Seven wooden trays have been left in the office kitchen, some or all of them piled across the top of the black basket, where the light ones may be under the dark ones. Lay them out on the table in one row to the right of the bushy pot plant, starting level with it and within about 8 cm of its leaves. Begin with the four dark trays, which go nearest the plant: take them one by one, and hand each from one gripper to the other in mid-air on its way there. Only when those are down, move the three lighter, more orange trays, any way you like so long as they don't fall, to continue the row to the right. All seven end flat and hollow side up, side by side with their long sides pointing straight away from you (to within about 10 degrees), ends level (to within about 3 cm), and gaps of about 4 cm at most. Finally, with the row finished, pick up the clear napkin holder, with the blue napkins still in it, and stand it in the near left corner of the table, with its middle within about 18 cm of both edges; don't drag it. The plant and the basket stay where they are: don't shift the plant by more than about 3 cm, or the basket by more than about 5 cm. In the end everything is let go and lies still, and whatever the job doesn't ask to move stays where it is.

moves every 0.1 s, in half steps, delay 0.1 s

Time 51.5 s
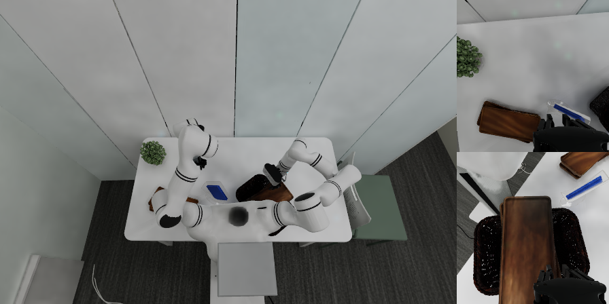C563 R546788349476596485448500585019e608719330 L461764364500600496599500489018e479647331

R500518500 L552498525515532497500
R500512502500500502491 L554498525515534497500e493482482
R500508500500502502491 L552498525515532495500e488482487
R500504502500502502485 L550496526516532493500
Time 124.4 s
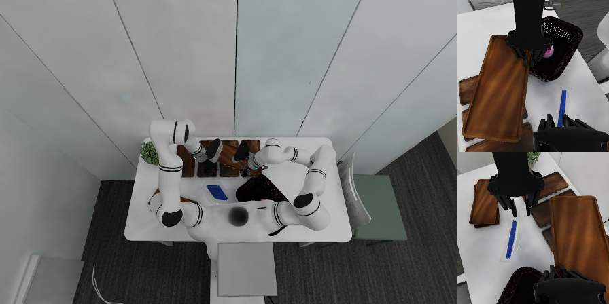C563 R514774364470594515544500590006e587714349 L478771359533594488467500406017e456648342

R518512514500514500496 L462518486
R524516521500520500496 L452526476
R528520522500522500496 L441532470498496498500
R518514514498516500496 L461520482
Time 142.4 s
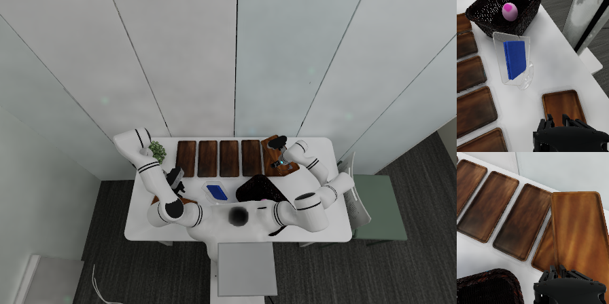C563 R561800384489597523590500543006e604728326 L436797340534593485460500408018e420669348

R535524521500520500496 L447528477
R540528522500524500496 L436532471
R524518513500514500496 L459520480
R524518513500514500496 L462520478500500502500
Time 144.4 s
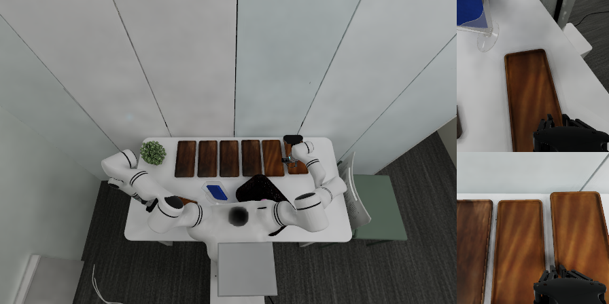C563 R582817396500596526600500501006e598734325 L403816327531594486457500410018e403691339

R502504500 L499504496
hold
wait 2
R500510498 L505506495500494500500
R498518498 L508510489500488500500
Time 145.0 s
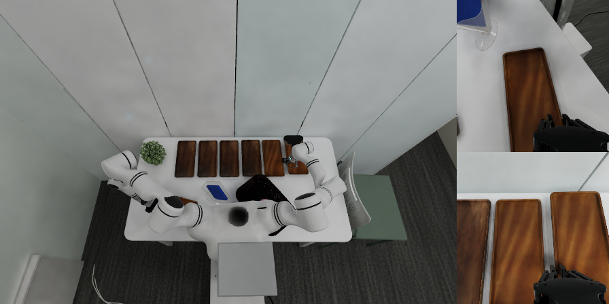C563 R582819397500596526600500501006e598734325 L403817327531594486457500410018e402692338

R499524496 L510512482498484500500
R498524498 L508514481498482502500
R500520498 L507518483500482502500
R498514498 L507520485500484500500
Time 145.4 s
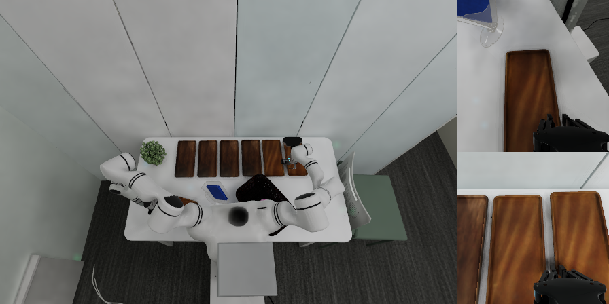C563 R582823396500596526600500501006e597735325 L406820324533594489468500405018e401694336

R500508498500500502514 L500520488500490500500
R500504498500500502509 L500524492
R500502498500500500505 L499518496500500502492
L501510496498500502492
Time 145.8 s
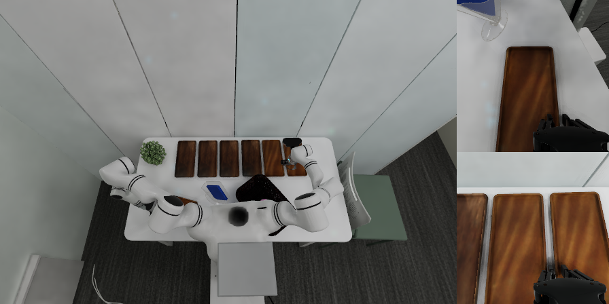C563 R582824397499596526600500502014e596735325 L406824322533594491473500404017e399697334

R500486498 L500504500500500500485
R501470496 L498500500500500500489
R494452491500492500504 L498500500500498500495
R483442482500484500500 L498500500500500500495
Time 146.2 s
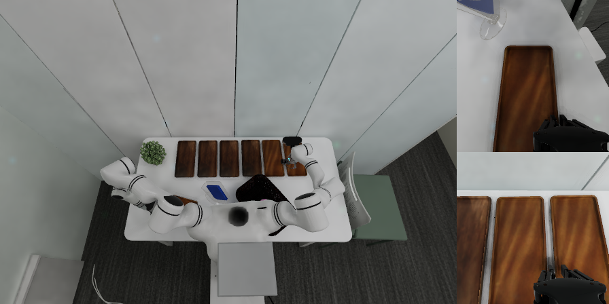C563 R581820396499596527600500503015e598734325 L406825322533594491473500404006e399698334

R474442477500476500500 L498494500500500500495
R469448471500470500500 L498488500
R478464475500478500500e509500487 L498488500
R475464473500476498500e509500487 L500470500
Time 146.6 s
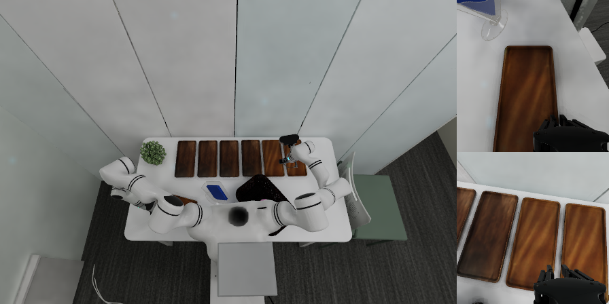C563 R575808392493596527598501521017e602732323 L406824323533594491474500404006e399696334

R460456466500468500500 L502448500
R454450464502462500500 L496422507
R462450464502464500500 L494404511
R468456467500468500500 L495408515
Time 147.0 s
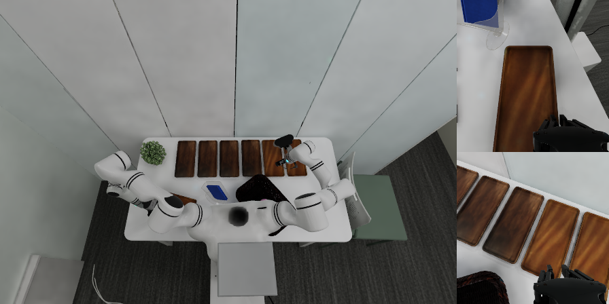C563 R566799386487596526590500545017e605730322 L407811322533594490474499404006e400685335

R472462474500474500500 L497422516
R472464478502476500500 L500426512
R484478487502486500500 L502454509
R484478487500484500500 L502454511
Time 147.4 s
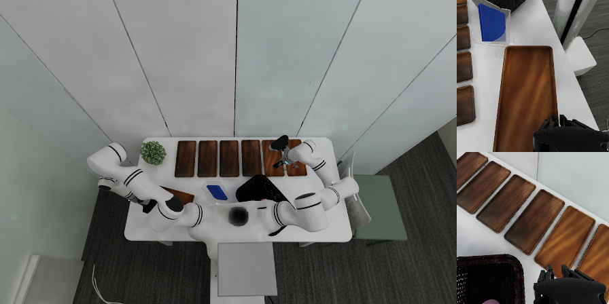C563 R559791381481595524580501560017e607727323 L406796323533594491474500404006e402670334

R478470479500478500500 L503438505
R470464478502476500500e497494514 L502426509
R484478487500484500500e495500507 L504454511
R481480484500484500500 L517458516
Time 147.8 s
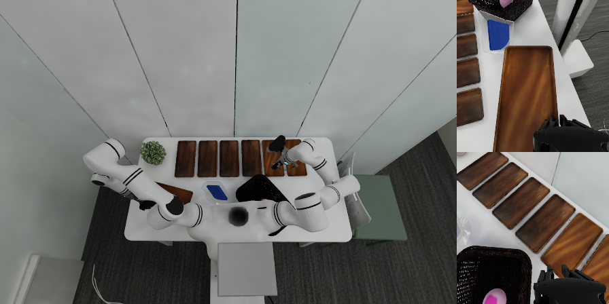C563 R555786377478595522570500571017e607725325 L406784324533594491474500403006e406660331

R474470478500478500500 L530444514
R468464477502474500500 L537436521
R472464478502474500500 L549454528502500500495
R470464476500474500500 L563472531
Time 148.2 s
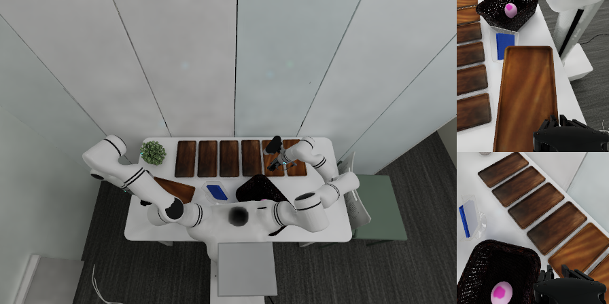C563 R549780373474595518558500581017e606723328 L412774326533594491475499403006e411651329

R472464478500476500500 L566478529
R482478486502484500500 L537486518
R484478487502484500500 L541496520502500498495
R478470479500478500500 L555500521
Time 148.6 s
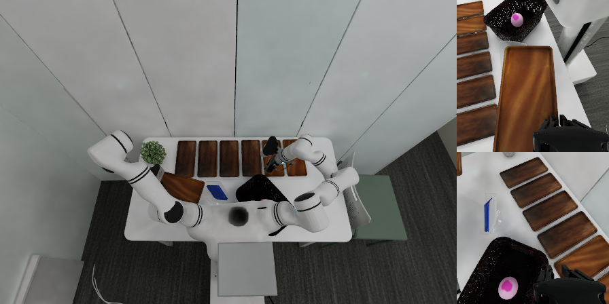C563 R544774369471595515545500589017e605720332 L422770331533594491475500403006e419645329

R470464478500474500500 L571498524
R482478486500484500500 L542500516
R484480489502486500500 L542500516500500502495
R481476482500480500500 L555502521
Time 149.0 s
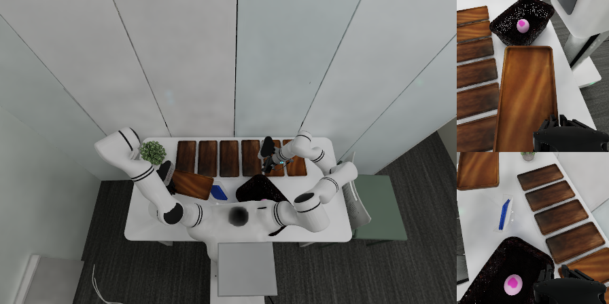C563 R539768365468594510532500595017e604717336 L433770335533594492476500403006e424643331

R475472481500478500500 L571500524500500498495
R486482489500488500500 L538502514
R491494492502490500500 L540500514
R494502491500490500500 L557502521500498502495
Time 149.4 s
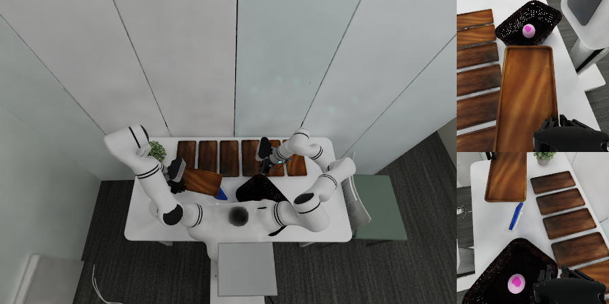C563 R535764363467594507521500598017e602714340 L444770339534594492477500403006e430642333

R490502490500490500500 L571500522
R491502492500494500500 L538502512
R495500495 L538502514500500500495
L555502521
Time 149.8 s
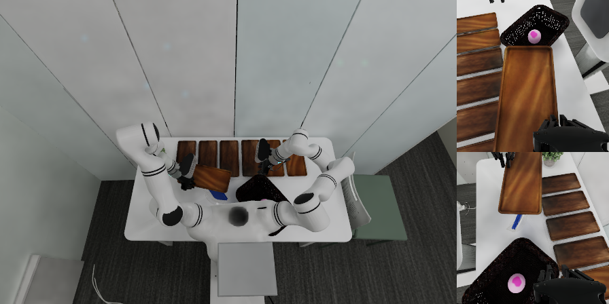C563 R533764361466594506516500599017e601715340 L455770343534594493478500402006e438642335

L569500524500498500495
L538502516
L540502514
L555502521
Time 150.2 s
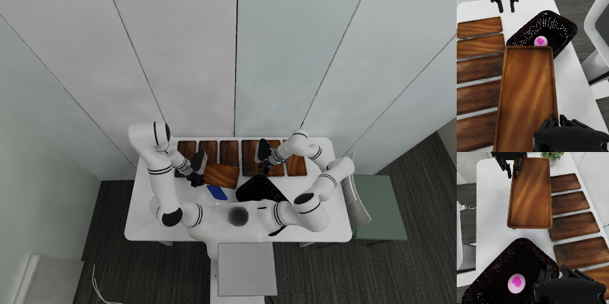C563 R533764361466594506516500599017e601715340 L466771347534594493480500402006e446642337

L568502526500500500495
L540502514
L540502512
Re506492499 L557502519500498500495
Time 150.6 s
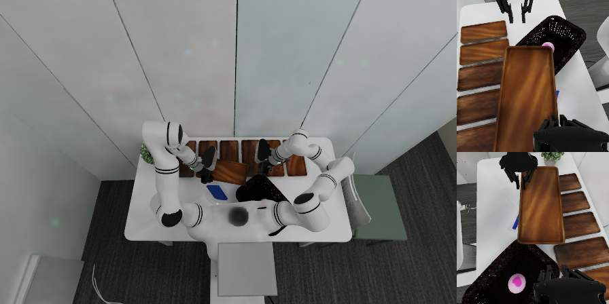C563 R533764361466594506516500599017e601715340 L477771351534594493481500402006e455643338

Re506492499 L571500522
R504500503 L540502512
L540502512
L557502519500498500495
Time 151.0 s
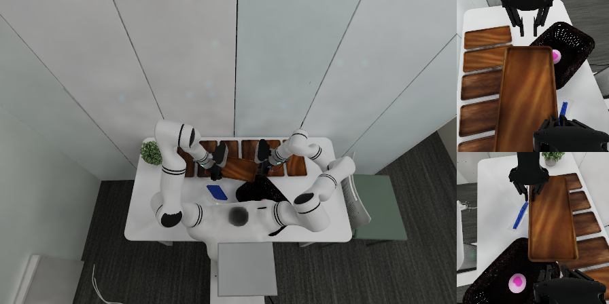C563 R533764361466594505516500599017e601714340 L488771355534594494482500402006e463645338

L571500522
L540502512
L535502509
L542502514500498502495
